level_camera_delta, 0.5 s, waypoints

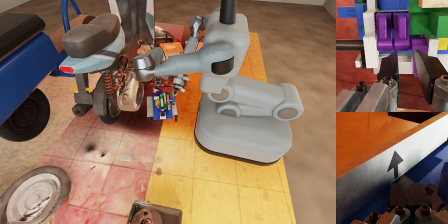R 32 1014 959, -26 66 -70, 6 -71 -70, 0. L -77 897 1001, 0 100 -1, 9 -1 -100, 18. Camera 1126, 0 76 65, 100 0 0

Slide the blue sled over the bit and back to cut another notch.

R481498502500501502500 L500500500500500500501
